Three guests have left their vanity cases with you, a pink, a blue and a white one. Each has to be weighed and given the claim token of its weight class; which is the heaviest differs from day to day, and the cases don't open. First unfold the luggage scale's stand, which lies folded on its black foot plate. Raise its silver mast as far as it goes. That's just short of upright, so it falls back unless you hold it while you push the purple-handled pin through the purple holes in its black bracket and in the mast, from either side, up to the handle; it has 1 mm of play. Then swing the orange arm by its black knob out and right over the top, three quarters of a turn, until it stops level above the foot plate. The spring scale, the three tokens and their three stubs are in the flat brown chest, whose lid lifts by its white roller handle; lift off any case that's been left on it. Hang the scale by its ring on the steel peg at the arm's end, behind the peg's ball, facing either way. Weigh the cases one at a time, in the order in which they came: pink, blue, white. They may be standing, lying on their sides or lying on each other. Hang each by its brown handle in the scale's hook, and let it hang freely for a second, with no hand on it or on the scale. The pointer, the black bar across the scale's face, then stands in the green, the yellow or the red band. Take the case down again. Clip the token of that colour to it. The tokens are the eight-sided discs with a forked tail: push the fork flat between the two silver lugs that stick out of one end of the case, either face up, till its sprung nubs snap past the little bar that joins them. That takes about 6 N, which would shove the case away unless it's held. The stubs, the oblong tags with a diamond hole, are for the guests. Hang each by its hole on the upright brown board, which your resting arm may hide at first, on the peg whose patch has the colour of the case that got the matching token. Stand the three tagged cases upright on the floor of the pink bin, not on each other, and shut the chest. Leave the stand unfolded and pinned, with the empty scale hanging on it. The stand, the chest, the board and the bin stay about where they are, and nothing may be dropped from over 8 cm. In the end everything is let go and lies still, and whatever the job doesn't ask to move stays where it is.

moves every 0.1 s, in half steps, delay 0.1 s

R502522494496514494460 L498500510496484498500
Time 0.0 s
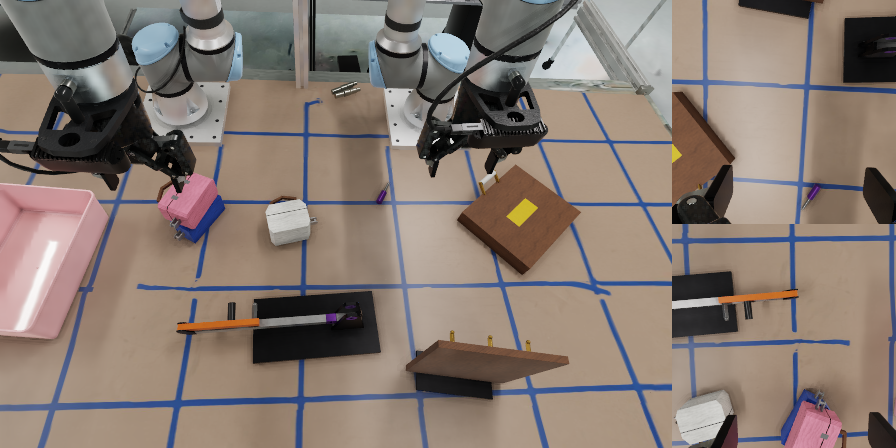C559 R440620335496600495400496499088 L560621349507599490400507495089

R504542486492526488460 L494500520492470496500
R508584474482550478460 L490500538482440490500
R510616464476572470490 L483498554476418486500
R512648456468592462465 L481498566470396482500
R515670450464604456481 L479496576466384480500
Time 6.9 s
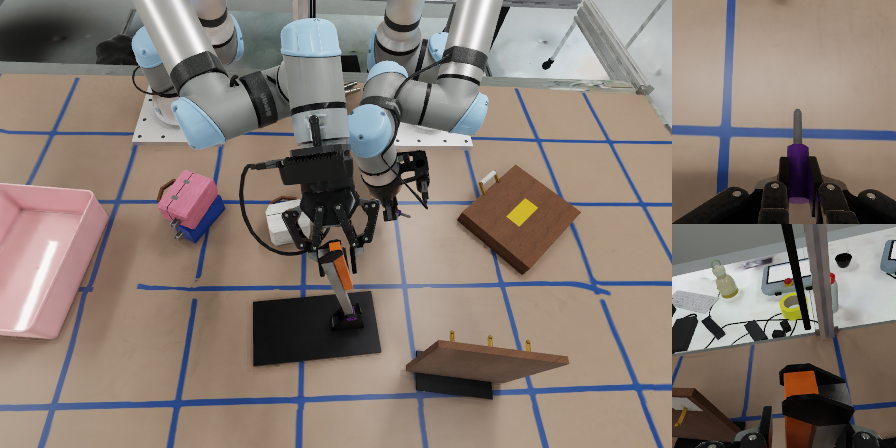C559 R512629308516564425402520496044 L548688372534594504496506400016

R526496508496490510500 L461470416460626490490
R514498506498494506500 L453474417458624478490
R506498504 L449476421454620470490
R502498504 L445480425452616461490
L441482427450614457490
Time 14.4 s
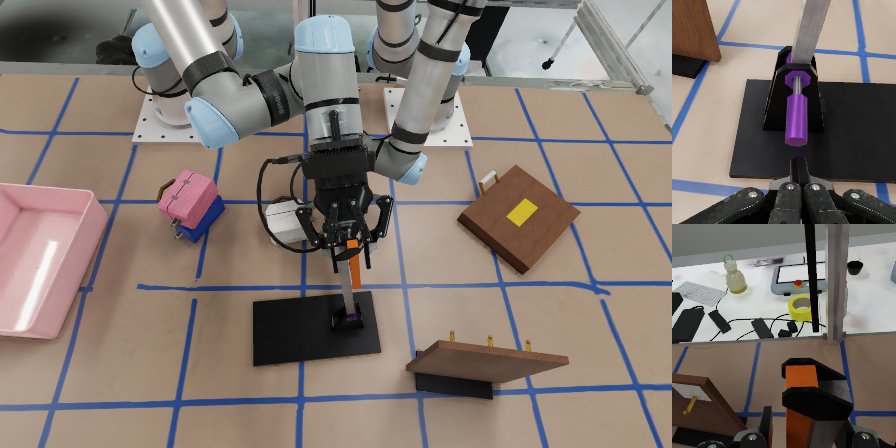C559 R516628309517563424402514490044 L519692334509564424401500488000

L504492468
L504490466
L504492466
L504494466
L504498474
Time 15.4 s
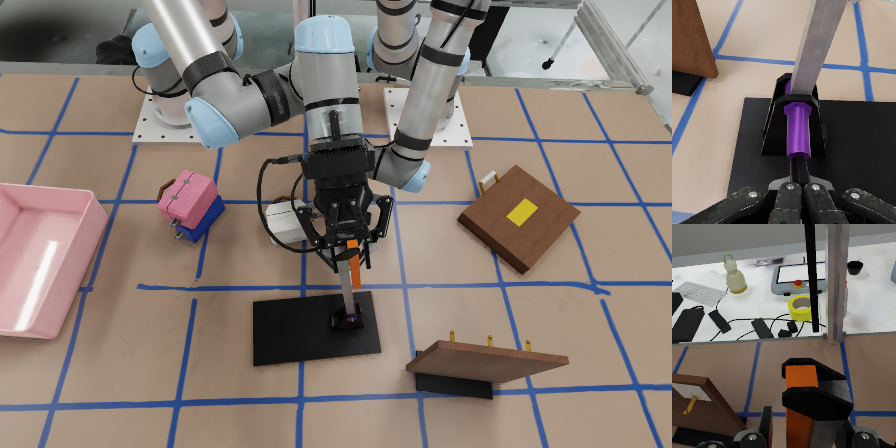C559 R516628309517563424402514490044 L520691327509564424401500488000

hold
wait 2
L498484516500500500524
L496470532500500500524
R498488514 L503450560504500496524
R494476526 L511434584506502494524
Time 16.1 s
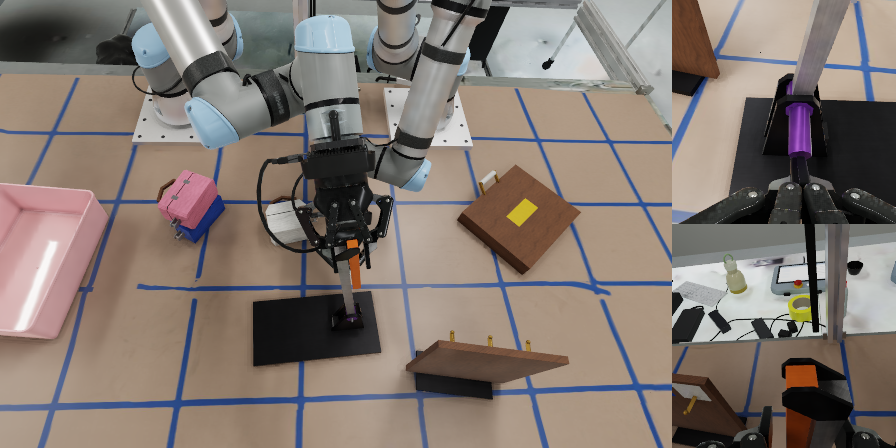C559 R516628309517563424402514490044 L520690327510564424401500488000

R489462550 L549434597518502482517
R487454570498500502500 L585438603530504472500
R489472582488500506492 L623448603540504462500
R491496590478500510492 L653454604548506455500
R495528592466500514492 L669460606555506451500
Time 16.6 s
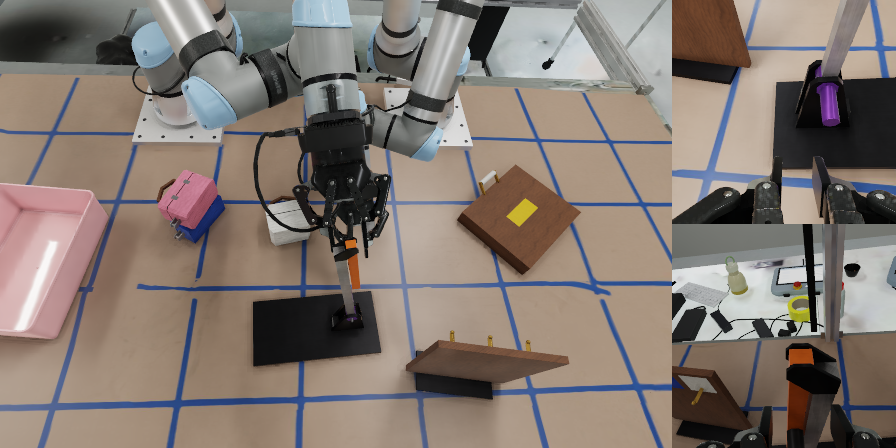C559 R514623316516562423401514490044 L528680341516571431401512490024

R499554592456500518490 L677464608557506447500
R501560580458500518500 L679470614559506445500
R501562568462500516500 L679476618559506445500
R499546548474500512500 L677484624561508445500
R500532532484500508500 L673492628561508445500
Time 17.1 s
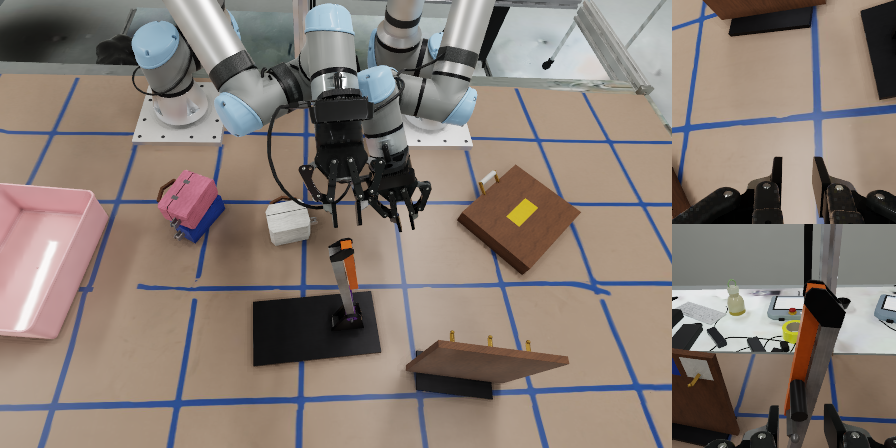C559 R514629328512547412401504488034 L555676356535581453408540500024

R500518518492500504500 L669504634561508445500
R500512510 L665512638561506445500
R500508504 L656524642561506445500
R500506502 L652530646561506445500
R500504500 L646538648559506445500
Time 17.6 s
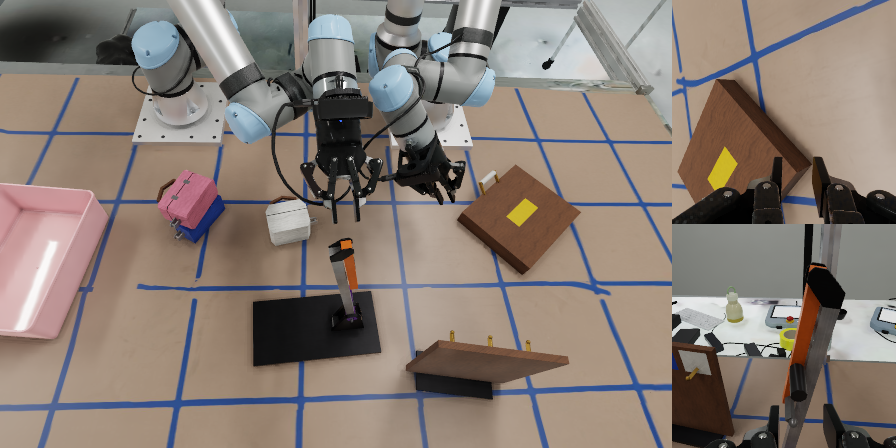C559 R514632331511542410401501488034 L580677376557579477424561519024

L642542650559508447500
L634542645557506449500
L627544639555506451500
L605536617544506458500
L587530597536504466500
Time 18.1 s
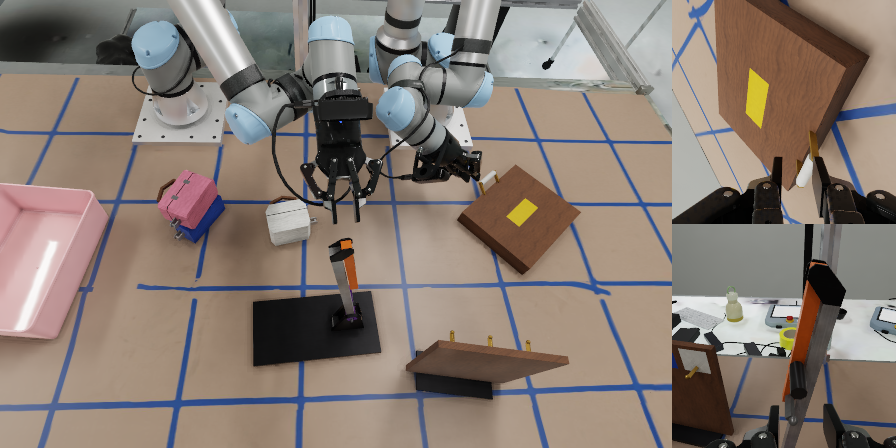C559 R514633331511542410401501488034 L599682396575566495441570540024

L557518567524504478500
L536510542516502486500
L520504522508502492500
L510502512
L504500506
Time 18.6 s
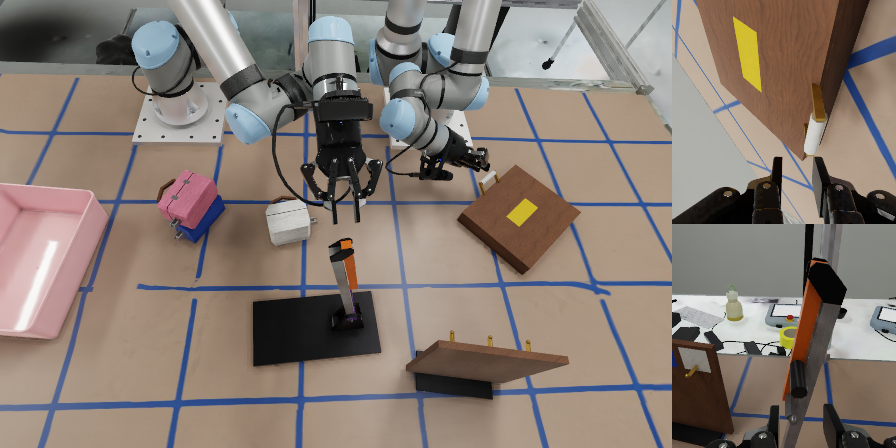C559 R514633331511543410401500488034 L610686407584555503452571552024

hold
hold
hold
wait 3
R502504486 L504524496
R502510470 L508546492
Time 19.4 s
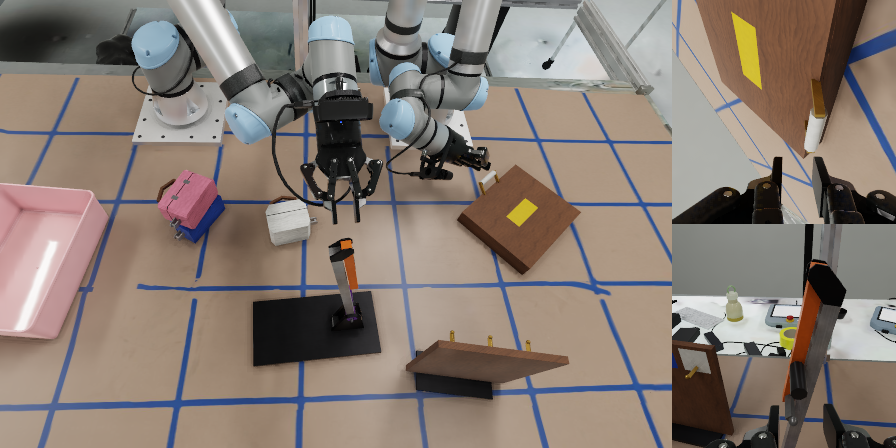C559 R514633331511543410401501488034 L610686408584554503453571552024

R505516448 L520558492
R507526432 L530564494
R507528430 L542558498
R507528434 L552552501
R507526442 L554524499500502502500
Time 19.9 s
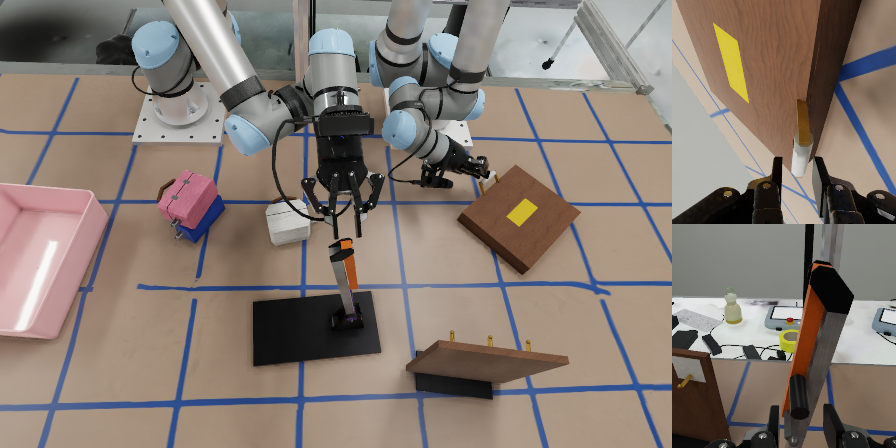C559 R515634324511542410401501488034 L613694407584554502453571552024

R507526450 L552500495500502504500
R504520464 L542450488500508512500
R502516476 L532408482500512518500
R502510486500498502466 L534372468498518524500
R500508492500498502466 L538350460496520526500
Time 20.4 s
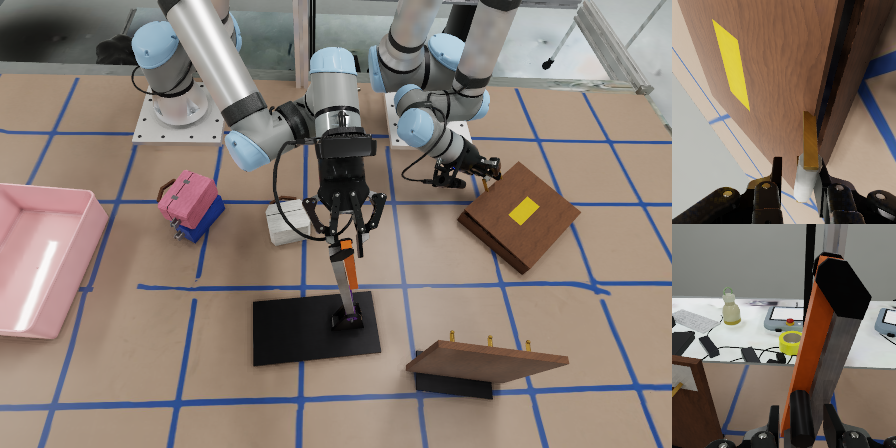C559 R516637317511542410401501488034 L620691405582557500451569554025

R500506496500498502466 L551344445496522530500
R500506498 L561342435494522530500
R500506500500500500477 L571348421494524532500
R500504500500500500483 L581354413494524532500
R500504500502500500483 L591366401492522532500
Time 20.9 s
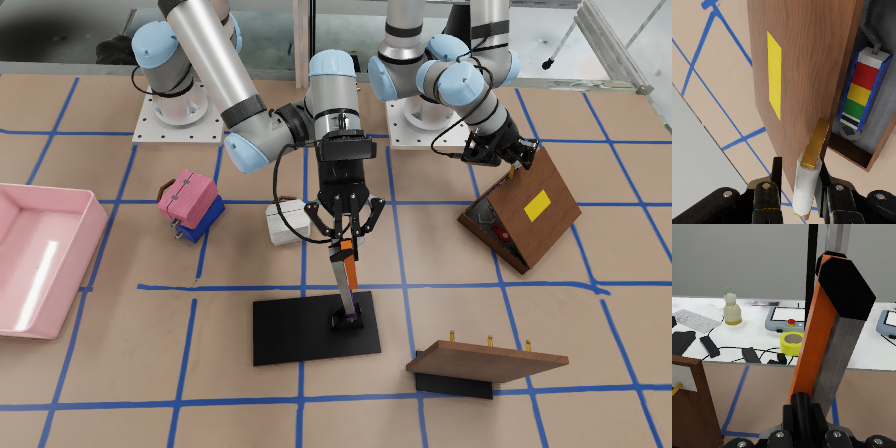C559 R516637317512542410401500487017 L628670397571570491447562558025

R500504500502500500483 L599378393492522532500
R524500502 L605396385492520532500
R548496507 L611412381492520532500
R578478511 L609432383494518530500
R600460513 L605450387494518530500
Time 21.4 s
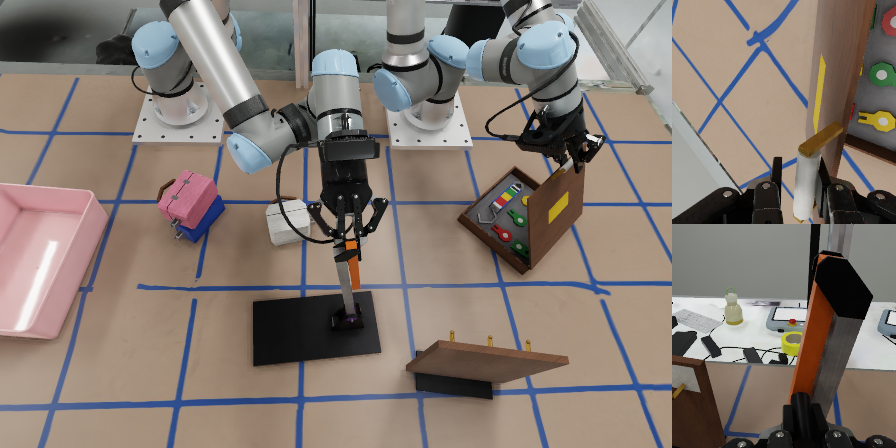C559 R517637316512542410401500487017 L640654382558579482444556561025

R604432515 L601468391494516528500
R602410515 L597480393494514528500
R586386513 L595492397494514526500
R570370511 L593502399494512526500
R542360508 L583510411494510522500
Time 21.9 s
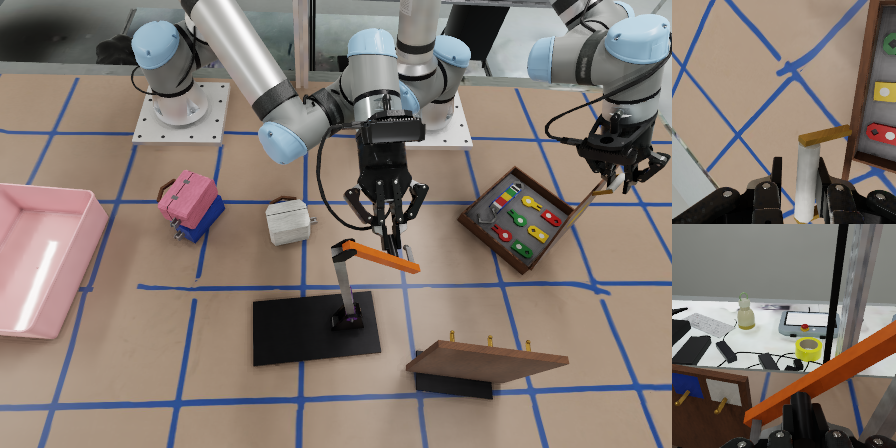C559 R532627318512543410401500487017 L656648364542587474441548565025

R520350506 L573514423496508520500
R492348502 L561516437496508516500
R468350500 L551514449496506514500
R442360495 L526496472498504510500
R420370491 L508476494498504508500
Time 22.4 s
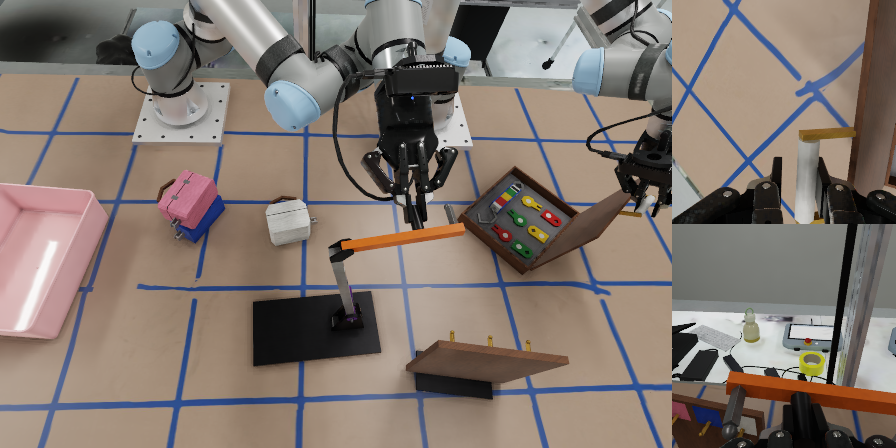C559 R535607319512543410401500487017 L667650352532590470440544567025

R396390489 L488454516498496506500
R380408487 L476438530498488506500
R366438487 L466446544496464512520
R356460484 L459462552494440518520
R352492484 L451482567492410526520
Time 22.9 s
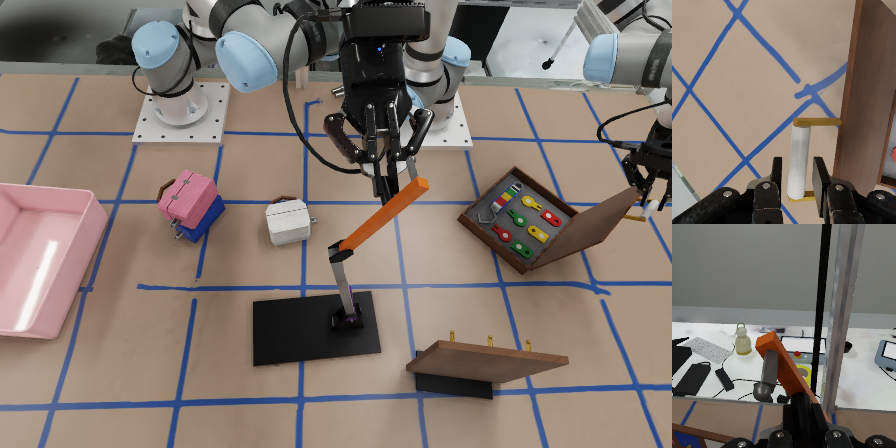C559 R522591317512542410401501487017 L665645354530591470437542565025

R352516484 L441496577492384534520
R360546486 L433506587490366538513
R368568489 L427512593490354542500
R388592491 L425516597490348544500
R402608493 L425520597488346544500
